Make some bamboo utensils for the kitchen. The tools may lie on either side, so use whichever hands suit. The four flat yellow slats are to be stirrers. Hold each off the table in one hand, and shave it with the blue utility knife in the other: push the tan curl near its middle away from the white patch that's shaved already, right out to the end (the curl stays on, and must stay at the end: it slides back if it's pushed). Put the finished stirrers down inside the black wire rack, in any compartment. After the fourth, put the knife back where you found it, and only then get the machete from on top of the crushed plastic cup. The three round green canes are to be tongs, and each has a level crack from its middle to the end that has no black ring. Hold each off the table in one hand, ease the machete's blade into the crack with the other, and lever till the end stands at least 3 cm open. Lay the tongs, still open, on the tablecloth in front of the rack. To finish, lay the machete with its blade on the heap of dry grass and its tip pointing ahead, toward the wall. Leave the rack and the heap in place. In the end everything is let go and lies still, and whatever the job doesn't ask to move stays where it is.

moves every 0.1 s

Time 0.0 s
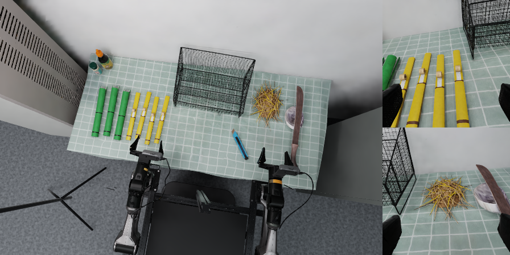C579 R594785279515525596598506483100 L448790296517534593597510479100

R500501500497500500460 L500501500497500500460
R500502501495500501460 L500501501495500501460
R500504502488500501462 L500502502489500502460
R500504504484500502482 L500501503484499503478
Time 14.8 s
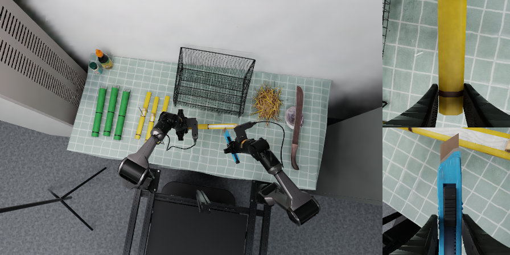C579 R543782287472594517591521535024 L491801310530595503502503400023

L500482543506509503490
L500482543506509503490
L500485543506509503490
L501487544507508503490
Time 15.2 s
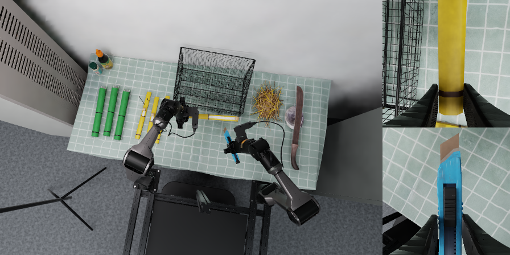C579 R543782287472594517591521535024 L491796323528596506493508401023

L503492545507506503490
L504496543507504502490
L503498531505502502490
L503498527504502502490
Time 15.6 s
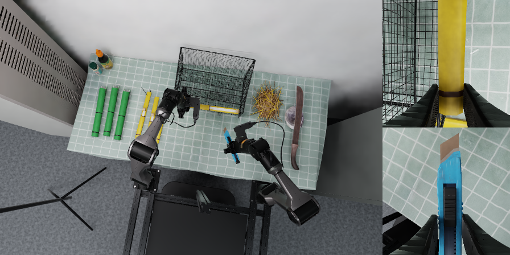C579 R543782287472594517591521535024 L492796335526596510489513402023

L503497524504502502490
L503497524504502501490
L502497521504502501490
L501497518504501501490
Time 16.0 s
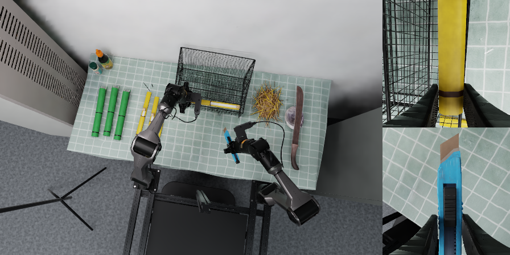C579 R543782287472594517591521535024 L493797341525596512487515402023

L500497515503501501490
L500497514503501501490
L500497513503501501490
L500497513503501501490
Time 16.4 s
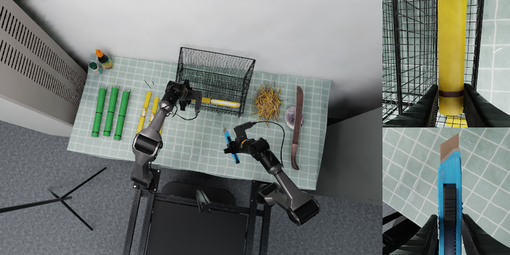C579 R543782287472594517591521535024 L493797344524596513487516402023

L501496513503501500490
L500496510
L499496507
L499496505
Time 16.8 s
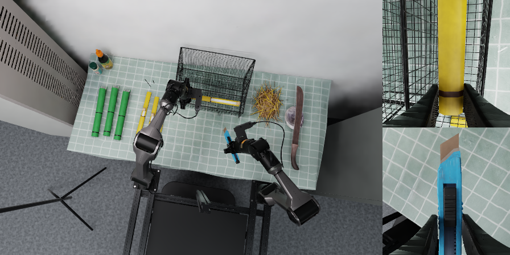C579 R543782287472594517591521535024 L494797346524596513486517402023

L500496505
L500496505
L500497504
L500498502
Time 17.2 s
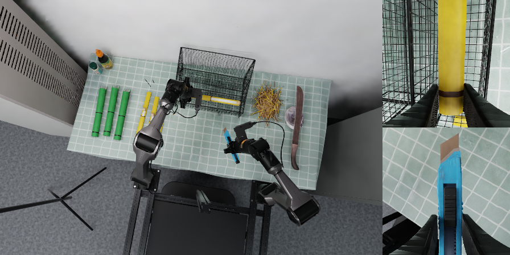C579 R543782287472594517591521535024 L494796347524596515486518403023

hold
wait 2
R497501500 L500503500501501502490
R494502499 L499508499501502504490
R488504498499501499490 L500515499501503508490
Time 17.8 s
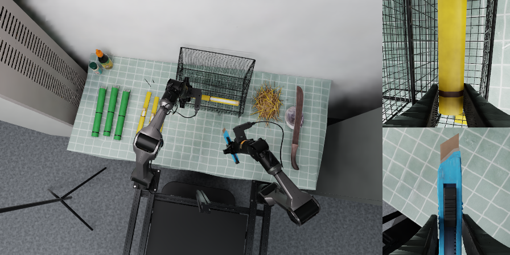C579 R541782286471594517591521536024 L492797348522596515484519403023

R482506498 L500521498501503510490
R478508498497502498490 L502525497502504512490
R476510498496502498490 L502525498503505514490
R476510497496502498490 L501521499503504512490
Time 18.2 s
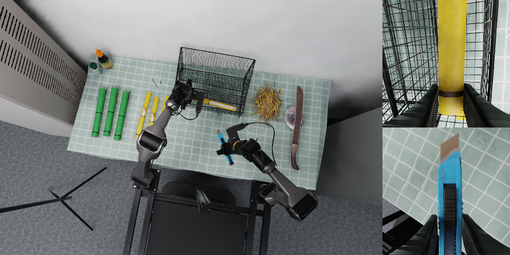C579 R535784285473595515591520536024 L492804348509598516477518404023

R476511497496502498490 L501517499503504510490
R476510497497502498490 L501511499502502506490
R476510497497501498490 L501507499501501503490
R476510497497501498490 L502504498501500501514
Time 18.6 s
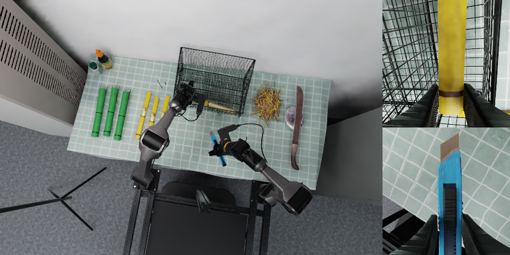C579 R527786284475596512592519535024 L491806348503598518473518405024

R477510497497501498490 L502504498500500501508
R482509498497502498490 L502499497499500498506
R487508498498502498490 L502494496498501495500
R494506500 L501482493497502490500
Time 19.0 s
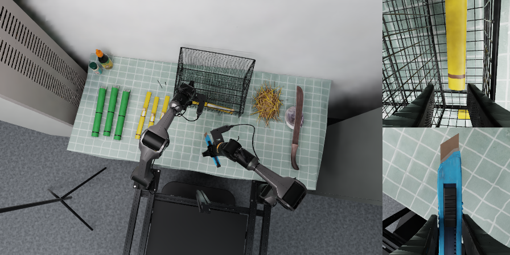C579 R521788283476597511592519535024 L492806348504598518473518405031

R498505500 L500471490495503486500
R500504501 L496468483495499485500
R500504501 L494472476495496486500
R500504501 L492482467496490490500
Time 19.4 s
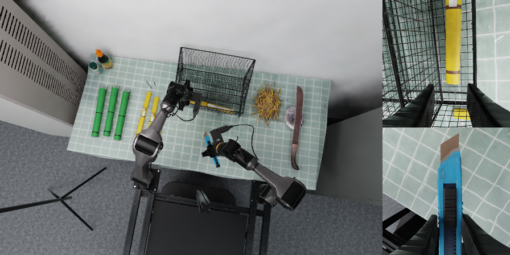C579 R521788283477597511592518534024 L492797345519597515476519405031

R500504501 L489491461496486494500
R500503500 L485498463496482496500
L482501468498480495500
L477505475499478495513
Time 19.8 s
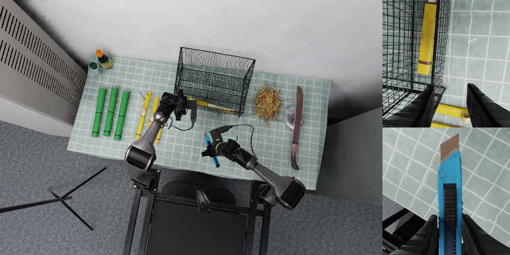C579 R521789283477597510592518534024 L487795332521597514493516401031

L472508480499477495513
L468510485498475495507
L466511487498475495500
L466511488498475495500
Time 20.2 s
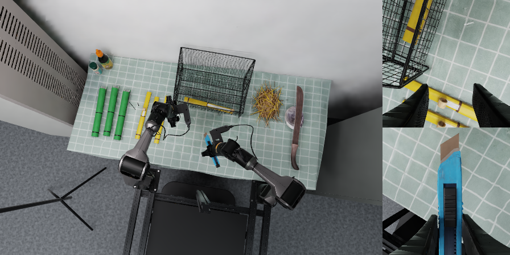C579 R521789283478597510592518534024 L476798326520596518522513403043

L466511488498475495500
L466512488498475495500
L466512488498475495500
L466512487499475496500
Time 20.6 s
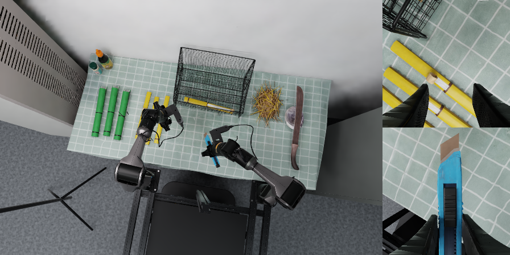C579 R520789283478597510592518534024 L466802322519596520544510411043

L466512487499475496500
L466512488499475496500
L466512488498475495500
L466512488498475495500
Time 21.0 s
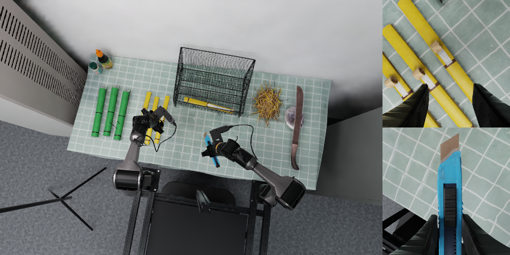C579 R520789283478597510592518534024 L453806318516596523569506428043

L466513487498475495500
L466513487499475496500
L466513487499475496500
L467512488499475496500
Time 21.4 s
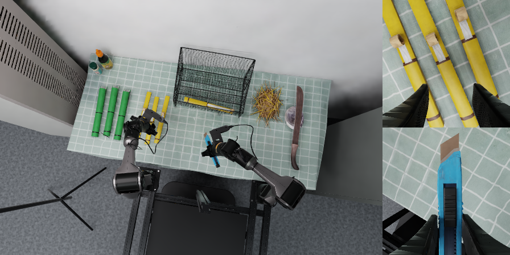C579 R520789283478597510592518534024 L441810314513596524586502448043

L470511489499478496500
L477508491499482497500
L482507492500485497500
L485506493500487498500
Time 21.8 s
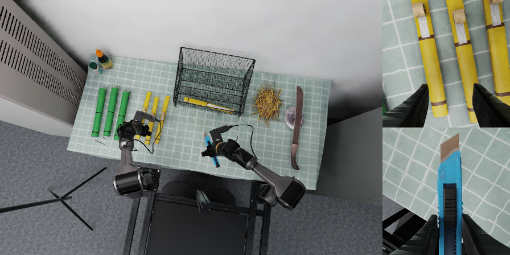C579 R520789283478597510592518534024 L433813311511596525594499466043

L486506494500489498500
L489505495500491498500
L491505496500492498500
L494505496500494499500
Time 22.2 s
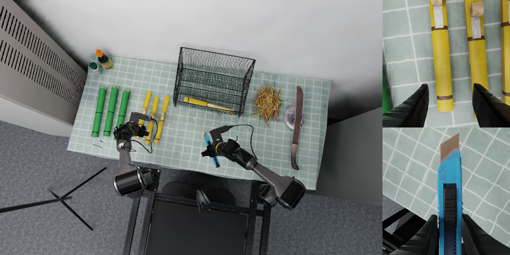C579 R520789283478597510592518534024 L429813310509596526597498474043

L494505496499494499500
L494506495499494498500
L493506495499493498500
L495506495499495499500
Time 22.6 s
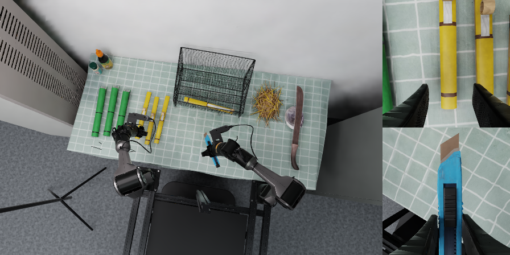C579 R520789283478597510592518534024 L427814310509596527598497479043

L498505497499497499500
L500504497
L500504497
L500504497
L500504498
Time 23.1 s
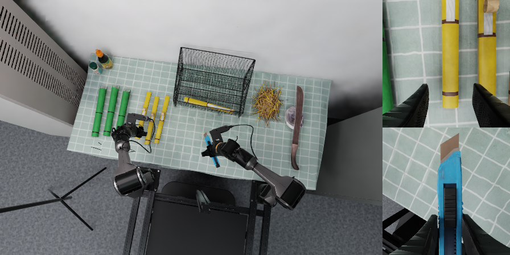C579 R520789283478597510592518534024 L427815309509596526598497481043

L501503498
hold
hold
hold
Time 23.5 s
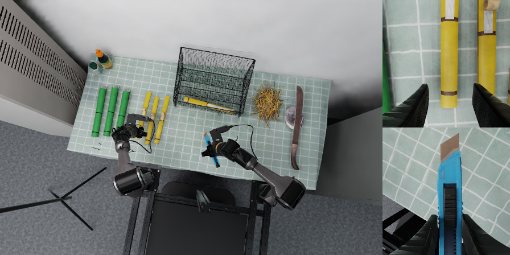C579 R520789283478597510592518534024 L427815309509596526598496482043

hold
L499505497498500500500
L498511493496500501500
L497521488494501502500
L495528483492502502500
L495529486493502502500
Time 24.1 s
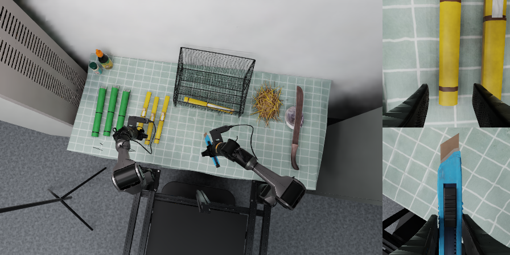C579 R520789283478597510592518534024 L426822305509598519598495483043

L496527491495503502500
L497520496498503502500
L498515499
L500508500
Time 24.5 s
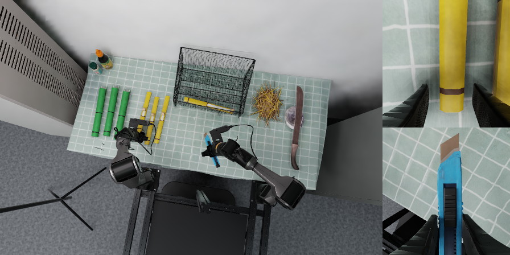C579 R520789283478597510592518534024 L425829303507598516598496482043

L500504500
hold
hold
L501501499499501500460
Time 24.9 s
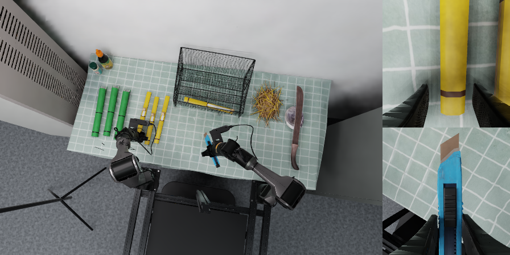C579 R520789283478597510592518534024 L425829303507598517598496481043

L501501499499501500460
L501501499499501500471
L501501499499501500477
L501501499499501500477
L500500499499501500477
L500493496502500499490
L500485493505500499490
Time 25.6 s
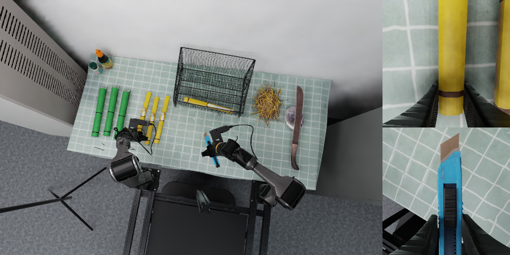C579 R520789283478597510592518534024 L425829303507598517598496481023

L498466487511501498490
L498450484517500496490
L501442483519502495490
L506442483519504495490
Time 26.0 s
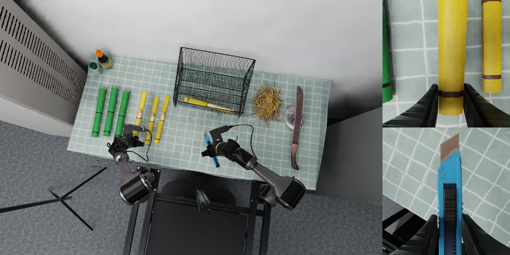C579 R520789283478597510592518534024 L424814297510594532598496480023

L518456487514510496490
L528469491510515498490
L537482497506519500490
L542490500503521501490
